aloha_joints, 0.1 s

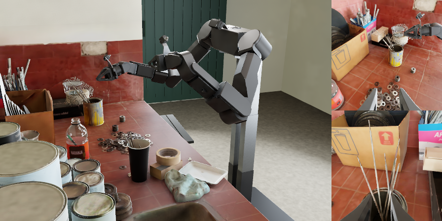R joints -31 29 1 -72 -39 21 35, 734 -354 245, 92 28 -27, 26 -96 -11, 22. L joints 45 -32 -11 94 78 -33 -67, 607 163 431, 44 -86 -24, -89 -46 0, 24. Torso joints 0. Base. Camera 1152 1645 792, -36 -87 -34, -93 38 0
[0.782, -0.562, -0.191, 1.649, 1.369, -0.576, -1.166, 0.24, -0.549, 0.513, 0.012, -1.262, -0.684, 0.361, 0.607, 0.22, 0.000, 0.000, 0.000, 0.000]

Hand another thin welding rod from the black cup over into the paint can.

[0.782, -0.562, -0.191, 1.649, 1.369, -0.576, -1.166, 0.24, -0.488, 0.577, -0.028, -1.435, -0.740, 0.333, 0.754, 0.22, 0.000, 0.000, 0.000, 0.001]
